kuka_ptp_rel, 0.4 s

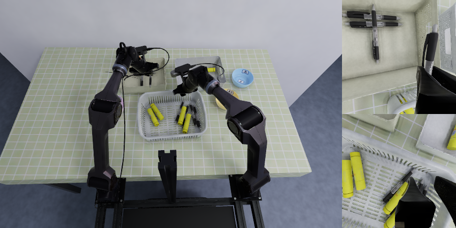R joints 29 117 -98 2 56 5, 415 -39 118, 30 15 -94, 42 -91 -1, 34. L joints -13 125 -123 -16 66 -9, 519 135 134, 31 -28 -91, -6 -96 28, 12. Camera -138 14 894, 48 2 -87, 0 -100 -2

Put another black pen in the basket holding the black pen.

R: PTP_REL {A1 7.19, A2 -1.38, A3 2.37, A4 -1.38, A5 -0.86, A6 7.60}
R: GRIP(35.2)
L: PTP_REL {A1 4.14, A2 8.49, A3 -9.10, A4 -6.02, A5 -4.05, A6 -5.84}
L: GRIP(0.0)
